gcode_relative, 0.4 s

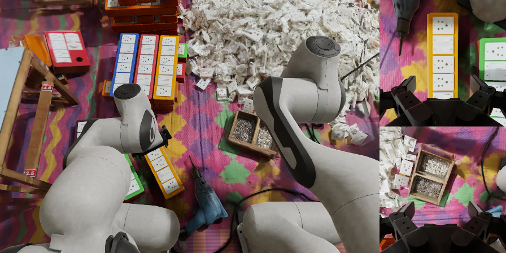R 324 -212 299, -2 2 -100, -100 1 2, 85. L 259 181 146, -19 -9 -98, -47 88 1, 85. Camera -29 55 1074, 38 0 -93, -1 -100 0

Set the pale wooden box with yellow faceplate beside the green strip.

M2
